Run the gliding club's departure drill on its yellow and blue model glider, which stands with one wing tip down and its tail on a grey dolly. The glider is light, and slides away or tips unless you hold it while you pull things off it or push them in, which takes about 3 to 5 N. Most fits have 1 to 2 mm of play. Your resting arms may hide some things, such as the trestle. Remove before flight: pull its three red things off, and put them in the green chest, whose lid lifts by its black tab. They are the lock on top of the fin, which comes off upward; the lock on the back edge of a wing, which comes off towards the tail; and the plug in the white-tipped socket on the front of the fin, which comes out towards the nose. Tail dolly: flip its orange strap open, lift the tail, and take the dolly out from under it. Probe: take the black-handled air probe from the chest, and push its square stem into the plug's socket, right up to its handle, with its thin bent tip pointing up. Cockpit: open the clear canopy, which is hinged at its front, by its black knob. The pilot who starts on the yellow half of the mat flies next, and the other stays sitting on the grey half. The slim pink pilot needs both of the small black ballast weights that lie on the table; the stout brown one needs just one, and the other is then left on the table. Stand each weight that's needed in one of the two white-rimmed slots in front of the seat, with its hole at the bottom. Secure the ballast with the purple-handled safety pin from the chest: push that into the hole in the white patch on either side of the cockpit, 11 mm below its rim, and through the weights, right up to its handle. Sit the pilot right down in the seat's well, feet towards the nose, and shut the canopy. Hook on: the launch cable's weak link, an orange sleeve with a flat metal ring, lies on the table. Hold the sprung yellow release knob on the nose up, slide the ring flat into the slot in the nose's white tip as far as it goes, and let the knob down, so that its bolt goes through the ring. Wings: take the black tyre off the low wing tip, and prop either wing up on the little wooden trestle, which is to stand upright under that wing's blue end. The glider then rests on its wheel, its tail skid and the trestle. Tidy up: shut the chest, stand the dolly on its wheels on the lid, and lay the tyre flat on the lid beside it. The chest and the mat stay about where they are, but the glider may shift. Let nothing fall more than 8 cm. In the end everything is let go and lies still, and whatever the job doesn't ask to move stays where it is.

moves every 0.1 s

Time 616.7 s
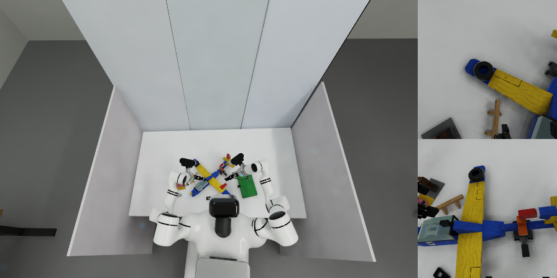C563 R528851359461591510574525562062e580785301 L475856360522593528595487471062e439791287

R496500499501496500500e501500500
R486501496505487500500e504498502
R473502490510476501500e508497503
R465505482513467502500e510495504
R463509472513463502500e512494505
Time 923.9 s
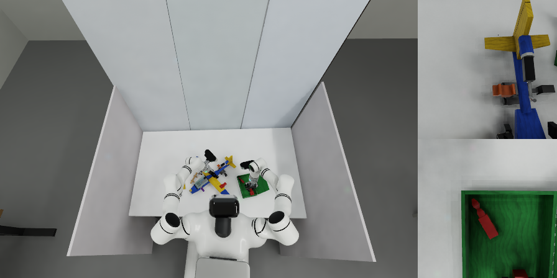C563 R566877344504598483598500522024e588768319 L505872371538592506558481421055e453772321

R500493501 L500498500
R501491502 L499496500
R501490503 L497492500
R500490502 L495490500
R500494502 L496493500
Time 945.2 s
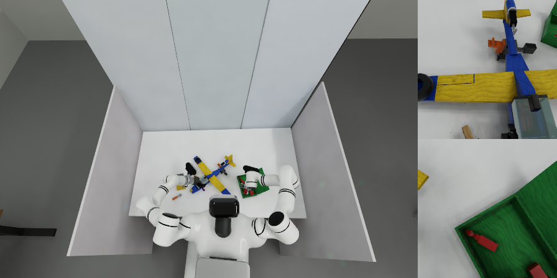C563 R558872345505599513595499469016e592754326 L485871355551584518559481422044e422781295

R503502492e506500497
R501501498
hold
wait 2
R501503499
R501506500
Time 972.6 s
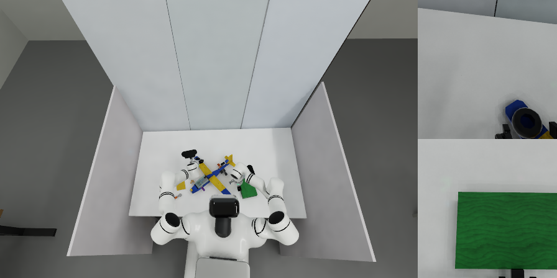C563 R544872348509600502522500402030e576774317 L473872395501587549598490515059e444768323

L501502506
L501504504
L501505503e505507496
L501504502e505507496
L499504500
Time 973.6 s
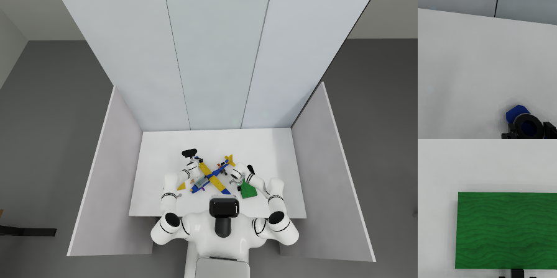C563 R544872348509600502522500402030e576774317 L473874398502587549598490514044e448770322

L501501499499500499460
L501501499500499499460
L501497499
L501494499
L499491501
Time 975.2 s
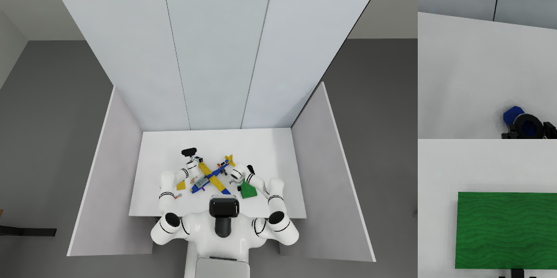C563 R544872348509600502522500402030e576774317 L473869397502587549598489515044e444767323

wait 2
Le501499501
L501498499499497498490e500498501
L502497499498493496490e499497502
L503495498498489493490e498495503
L505493497498487491490e497493504
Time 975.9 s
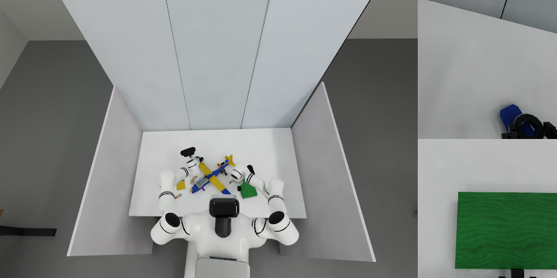C563 R544872348509600502522500402030e576774317 L474868397504588547594481528044e444766324

L505492496497485490490e496491505
L507491495496483489490e496490505
L508489493495481488490e496488505
L509488491494478486490e495487506
L509488489493477486490e495486506
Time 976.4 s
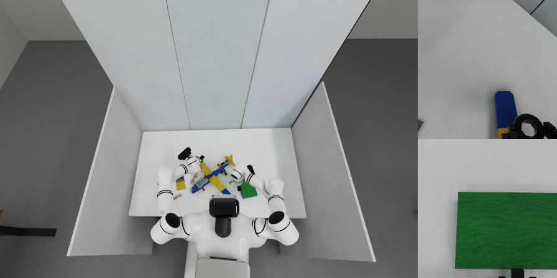C563 R544872348509600502522500402030e576774317 L479863393508591541571465562044e441760327

L508488487492477487490e495485506
L509487485492475487490e495485505
L509486483491474487490e495484505
L509486480490475488490e495484505
L508486479489475489490e495483504
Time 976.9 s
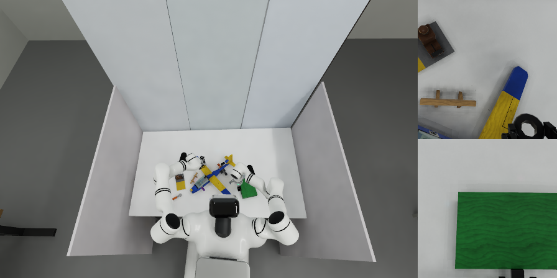C563 R544872348509600502522500402030e576774317 L484856384514594531524467591044e439752329

L509486476489475490490e496483504
L507486475488475492490e496484504
L507487474488477493490e496484503
L506486475489478493490e496484502
L505487474489479495490e496485502
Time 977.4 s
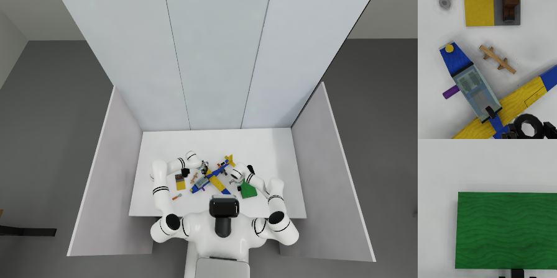C563 R544872348509600502522500402030e576774317 L488849371517597517476487596044e437744331

L503488475489480497490e497487501
L504488476490483497490e497488501
L502489479491485498490e497488501
L501491482492487499490e498490500
L500493484494490499490e498492500
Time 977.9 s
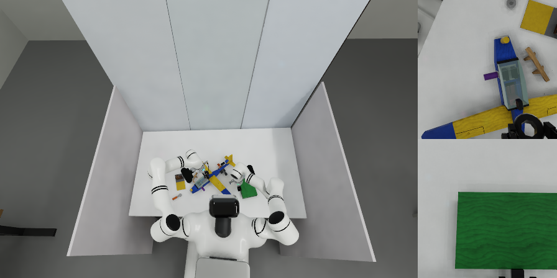C563 R544872348509600502522500402030e576774317 L490843361518598506448504585044e436739331

L500495488496493499490e498494500
L499497493497496500490e499497500
L499499497e500499500
hold
hold
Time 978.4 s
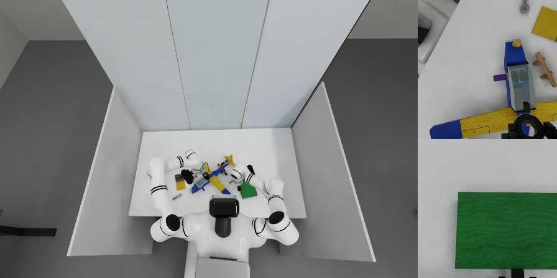C563 R544872348509600502522500402030e576774317 L490842358519598504444507583044e435738331

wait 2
L500503497499497500490e500501500
L501510489494490499490e500506500
L503519478488481497490e501514499
L505528468482471496490e501521497
L507532461478464497490e501526496
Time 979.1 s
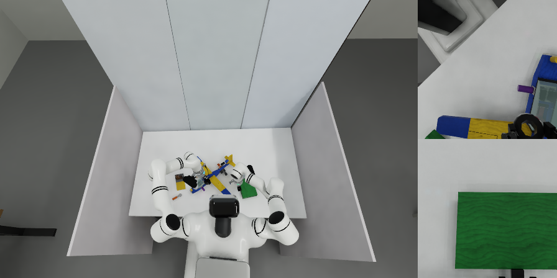C563 R544872348509600502522500402030e576774317 L491850349523597492420524555044e436744330

L511534457475458498490e502530494
L515534456473455499490e503532492
L517532458472453500490e503532490
L519530462472453501490e503532488
L519528467473454502490e504531487
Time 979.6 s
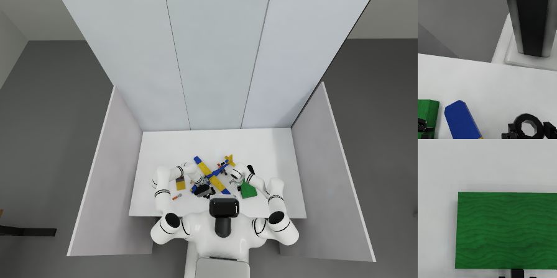C563 R544872348509600502522500402030e576774317 L499866329540587472412527461044e438759326

L518524472475458503490e504528486
L516521478477463504490e505524487
L514517483481470503490e505520488
L511513488486478502490e503515491
L506508492492487501490e502509494
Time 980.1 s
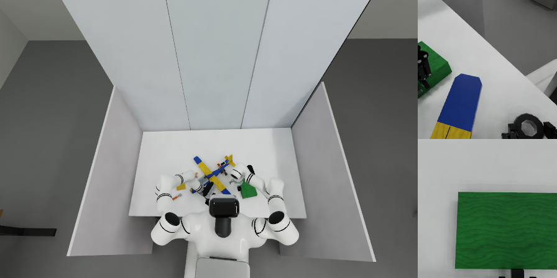C563 R544872348509600502522500402030e576774317 L506875320552580469447502415044e440769321

L502503496497495501490e500503498
L500501498
L501500498
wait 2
L501502498
L501504499499500499490
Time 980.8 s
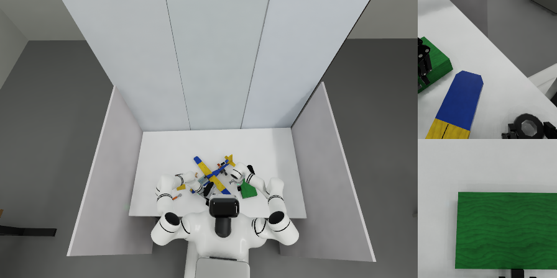C563 R544872348509600502522500402030e576774317 L506876319552579469449500414044e440771320

L501507499
L501507498499500499490
L502504497e503513490
L501503498e502512489
L500505498
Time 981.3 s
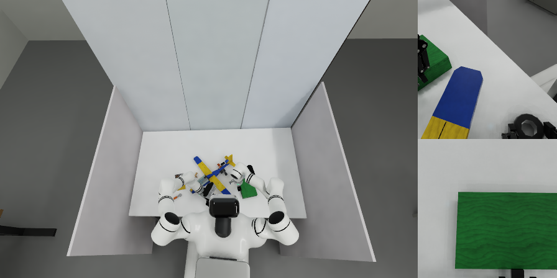C563 R544872348509600502522500402030e576774317 L507878319553579468449500414044e442775316

L500504499
L501502499
L500501499499500499514
L501500499499500499514
L501500499500499500511
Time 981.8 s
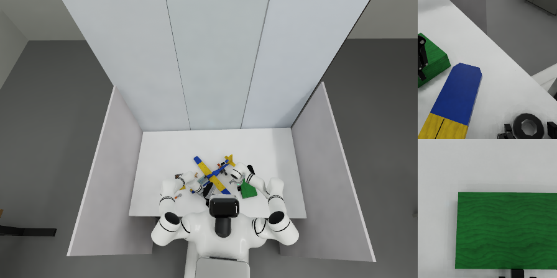C563 R544872348509600502522500402030e576774317 L507879319553578468449500414055e444776316

hold
L498501499
L498501501
hold
L499498500
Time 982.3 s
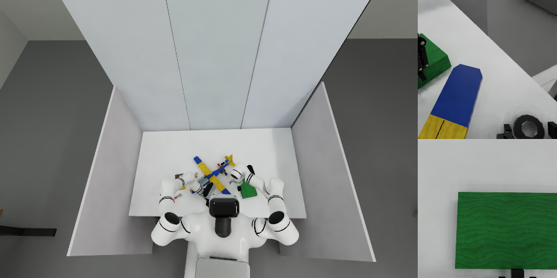C563 R544872348509600502522500402030e576774317 L507879319554578468449500414056e443776316

L498497501
L496495503
L495493503
L495493503e492500497
L495493503e493500497
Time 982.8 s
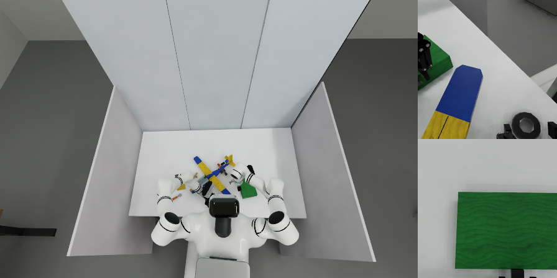C563 R544872348509600502522500402030e576774317 L505876320553578468449500414056e440775316

L497496501
L498498501
hold
hold
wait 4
L487496502e492498498
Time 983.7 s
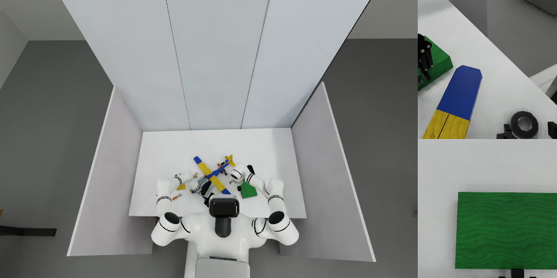C563 R544872348509600502522500402030e576774317 L504875320554578468449500414056e437774315

L456488506e473494492
L430482507e459489486
L437485503e466490487
L472493499e485495494
L496498499
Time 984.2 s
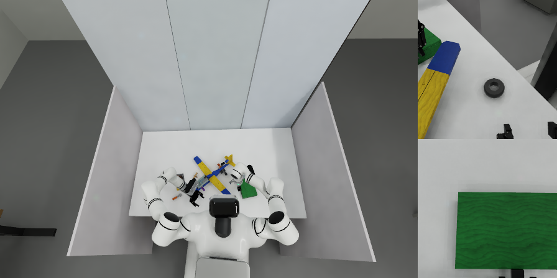C563 R544872348509600502522500402030e576774317 L481869322553579468449500414056e424771311

L502499500
hold
hold
R490492501500500502500e499497504
R466474502501500505500e494488512
R442453499502500508500e489478521
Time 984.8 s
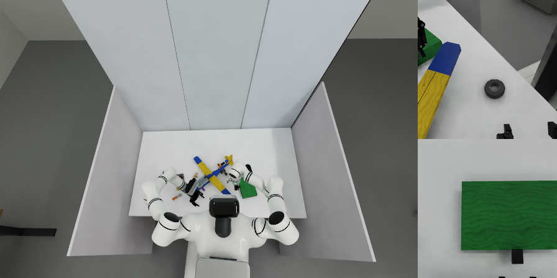C563 R535865348504600502520501402030e575771320 L481869322553578468449500414056e424771311

R436442489501497509500e485471525
R450446482500495506500e486472522
R472464485500496502500e489480514
R490486494e495491506
R500497499
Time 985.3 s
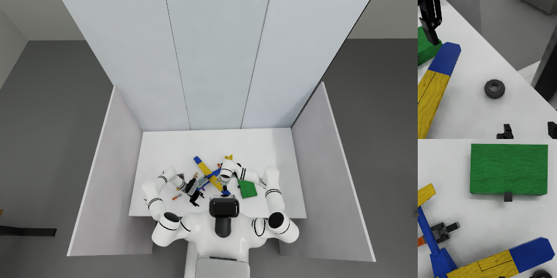C563 R517847342497600502523503403030e569762327 L481869322553578468449500414056e424771311

hold
hold
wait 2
R496508494e498504498
R486527478499500502500e493512492
R471545458497499505500e488522485
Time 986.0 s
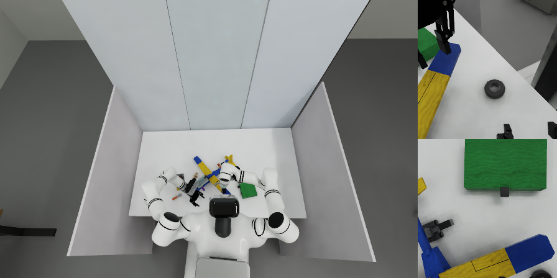C563 R514854337496600502523503403030e568764326 L481869322553578468449500414056e424771311

R464551443495498507500e484526480
R464544442495498507500e484524480
R474528457497498505500e488516485
R487511480499499503500e495507493
R495502496
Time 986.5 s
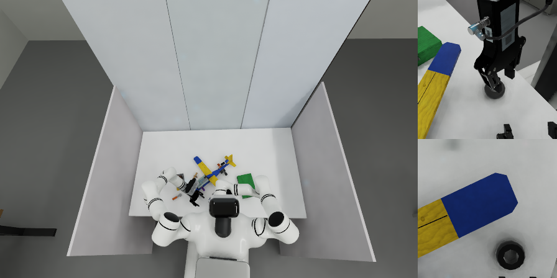C563 R503869318488599497525500403030e563772319 L481869322553578468449500414056e424771311

hold
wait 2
R500502500
R502504501
R505508501500500500511
R506509502500500500511
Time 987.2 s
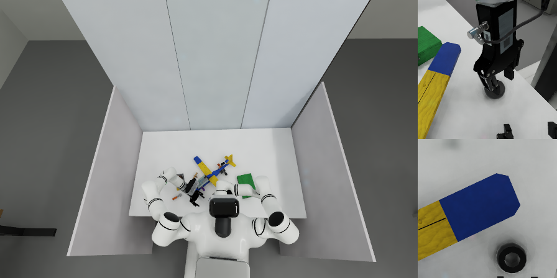C563 R503871318487599497525500403037e563773319 L481869322553578468449500414056e424771311

R507510503500500500514e503496504
R507510503500501500509e502495505
R506508504500501500512
R505508503500500500508
R504506501500500500505
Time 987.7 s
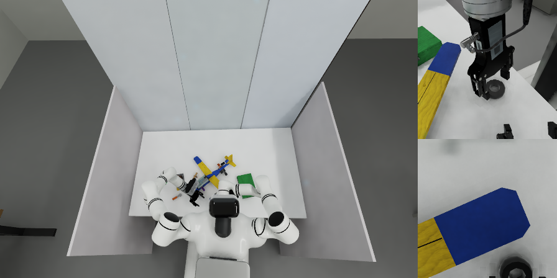C563 R506876319488599497525500403054e564772319 L481869322553578468449500414056e424771311

R503506500
R502507500
R502507500
R499506498
R498506498
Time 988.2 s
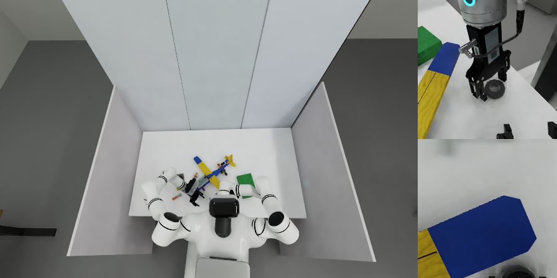C563 R507879320488599497524500403054e565773318 L481869322553578468449500414056e424771311

R498505498
R499503498
R499502499
R499501499499500500460
R499500498499500500460
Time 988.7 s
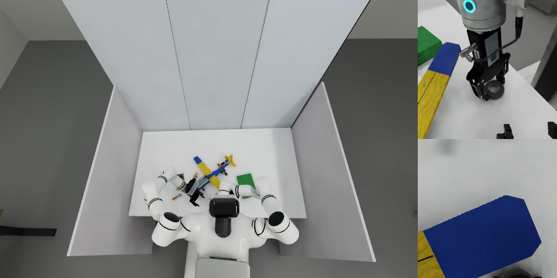C563 R508880320488599497525500403044e564774318 L481869322553578468449500414056e424771311

R498500498500500500460
R498500498500500500460
R499500499500500500460
R500497500
R501494500
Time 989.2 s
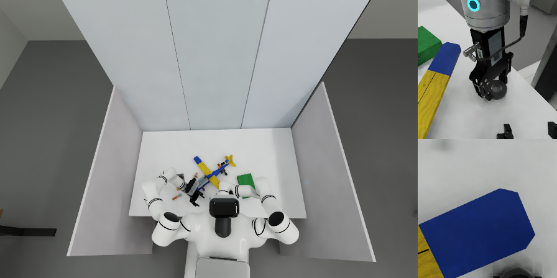C563 R507879319488599496525499403044e564774318 L481869322553578468449500414056e424771311

R501491502
R502489503
R501492502
R501495502
R501498502
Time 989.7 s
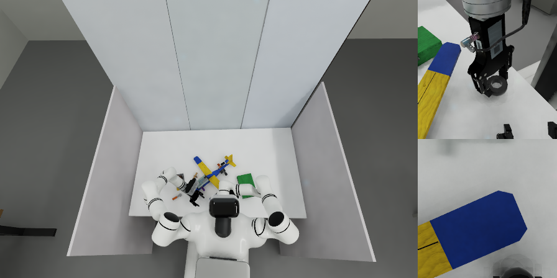C563 R507876319488599496525500403044e565772320 L481869322553578468449500414056e424771311

hold
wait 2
R501491505e503495505
R502467515499503499490e505483515
R503438523498503498490e506468525
R504421525500500498490e506458528
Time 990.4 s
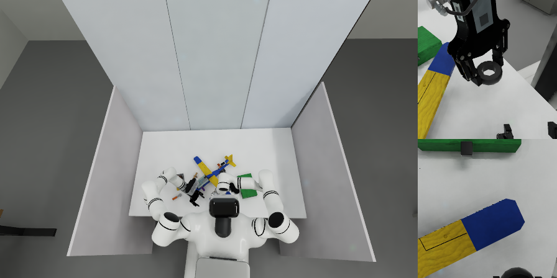C563 R507858324489599494522497402044e567765325 L481869322553578468449500414056e424771311

R506423520501497498490e505458524
R506447512502496498490e502469515
R504478506e501486506
R502495501
hold
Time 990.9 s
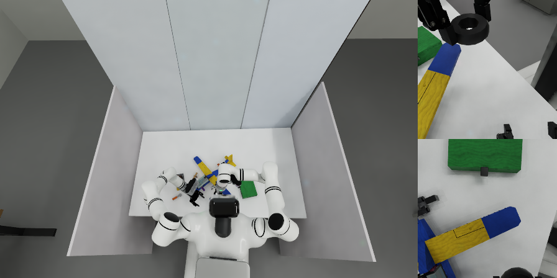C563 R509840328491599495525498403044e568754331 L481869322553578468449500414056e424771311

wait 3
R501501502e501500500
R503505506499500500490e504501499
R507510512498501501490e508503499
R512514518497502501490e513504498
R519518523497502501490e515505497
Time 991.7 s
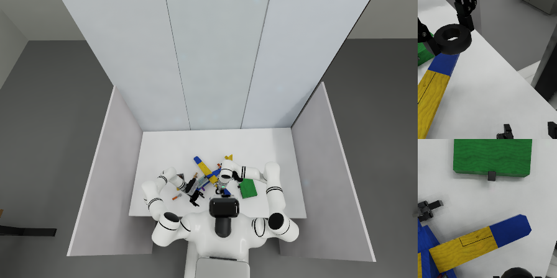C563 R512844334490599493526496404044e571755331 L481869322553578468449500414056e424771311

R524521527497502502490e518505496
R530524531498502502490e520505495
R537525533499503502490e520506495
R543526533500504501490e520506494
R549526533501504501490e519506493
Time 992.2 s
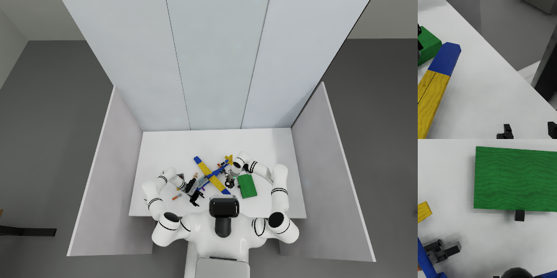C563 R529856351486599491526495403044e580757328 L481869322553578468449500414056e424771311

R552525530502503500490e519505493
R555523527502504499490e517504493
R552520522502503499490e515504493
R546516516502503498490e513503494
R535512511502503498490e510502495
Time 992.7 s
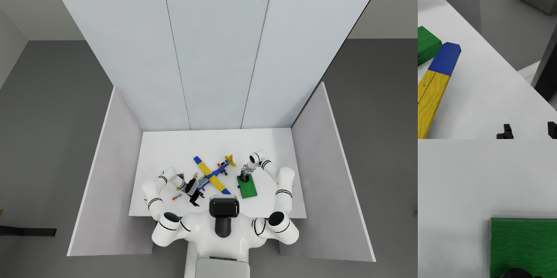C563 R554866362487599496523499403044e588759325 L481869322553578468449500414056e424771311

R521507506e507502496
R510504501e504501498
R503502500
hold
hold
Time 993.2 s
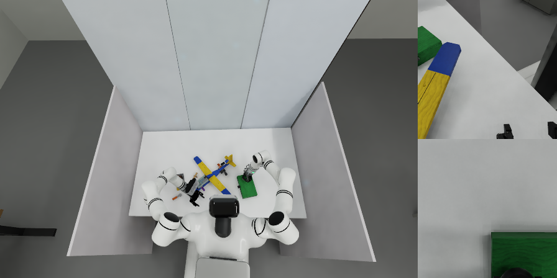C563 R558867363488599497521499402044e589759325 L481869322553578468449500414056e424771311

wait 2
R501503499
R501505499
R500507499500500499490
R500508498
R499506499
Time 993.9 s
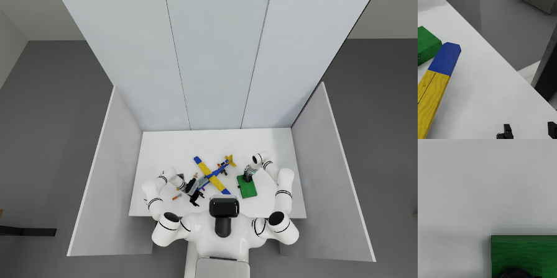C563 R558870363488599497521499402044e587760324 L481869322553578468449500414056e424771311

R500505500
R499505499
R498504499
R499503499
R500501500500499500514
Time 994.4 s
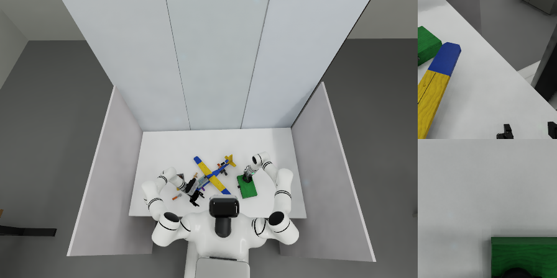C563 R558871363489599497521499402044e586761324 L481869322553578468449500414056e424771311

R499501500500499500513
R499501499500500500511
hold
hold
hold
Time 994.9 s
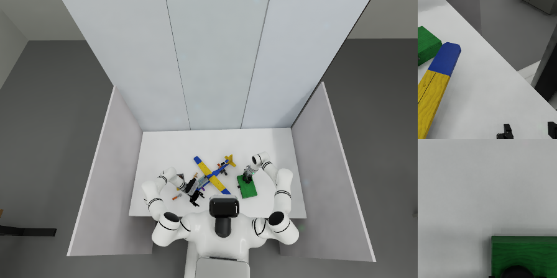C563 R558871363488599497522499402055e586761324 L481869322553578468449500414056e424771311

hold
R501498500
R501496500
R502493501
R503491501
R503490501
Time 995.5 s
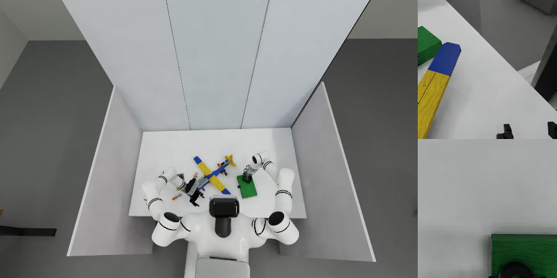C563 R558869363488599497522500402055e588760324 L481869322553578468449500414056e424771311

R503490500
R503494500
R503497500
R502499500
hold
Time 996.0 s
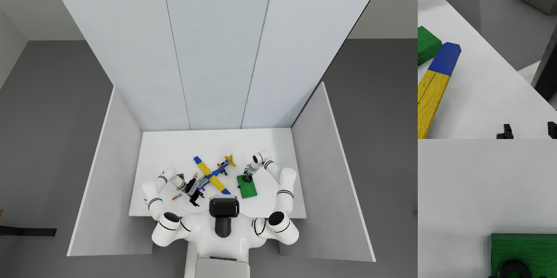C563 R558867363488599497522500402055e589759325 L481869322553578468449500414056e424771311

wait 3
L502499499e501501500
L506497496498500499500e502503499
L512495493496499499500e504505498
L517493491495498500500e504507496
L522489490495499499500e505509494
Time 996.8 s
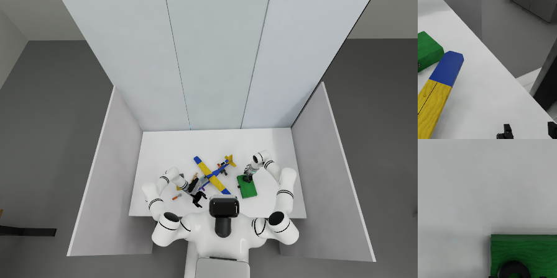C563 R559867363488599497522499402055e590759325 L487866320555576465451495413056e426773310

L523487491494498500500e506511493
L523487495495496501500e507512492
L521487500496495502500e508513491
L517488506497493504500e509513490
L512489514498490506500e509513489
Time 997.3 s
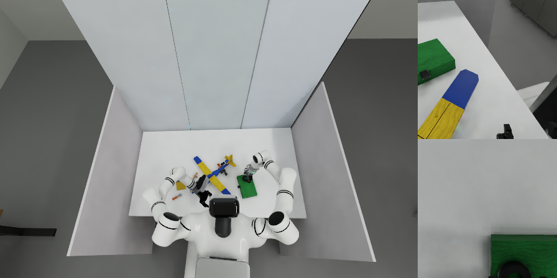C563 R559867363488599497522499402055e590759325 L498859320555576465462485409056e430779305

L506490522499486507500e510513488
L500491528500482509500e510513487
L493492532500479510500e510512487
L486493535500477510500e510511488
L478495536500474510500e510511488
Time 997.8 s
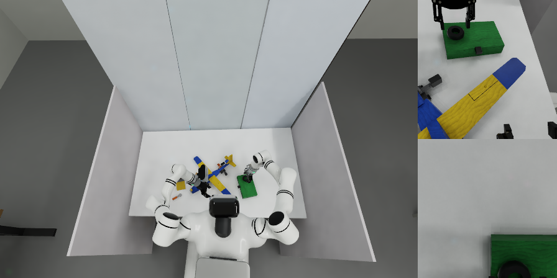C563 R559867363488599497522499402055e590759325 L495855337551585484503480402056e435785300

L473495534500472509500e509510488
L469495530499472509500e509509489
L467496525498473508500e509507491
L469497520498475506500e507506492
L472498514499479505500e506505492
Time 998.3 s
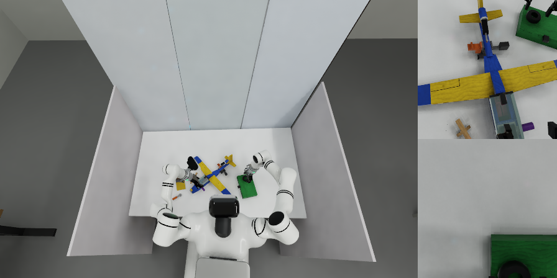C563 R559866363488599497522499402055e590759325 L479853351541591504551481416056e439789295

L478499509499485503500e505504494
L487500504499491502500e503502497
L494500501499496501500e501501499
hold
hold
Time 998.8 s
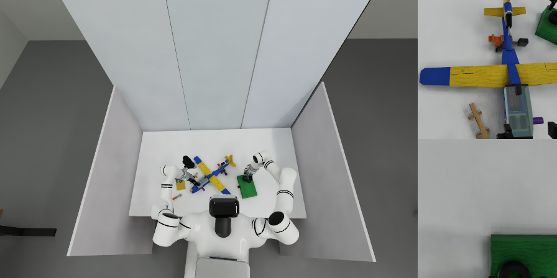C563 R559866363488599497522499402055e590759325 L475852352538592508561481423056e440790294

hold
hold
L501503500
L503505501
L505508502
L505510502e493498500
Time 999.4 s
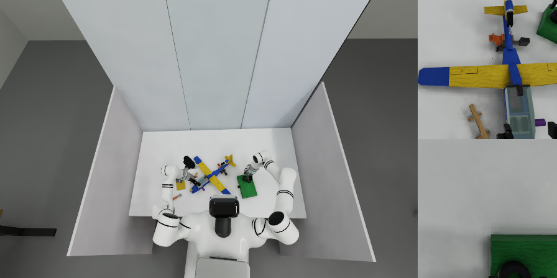C563 R559866363488599497522499402055e590759325 L476855353538592508561481423056e441790294

L506510502e491497500
L503510502
L504510501
L505510502
L506510502
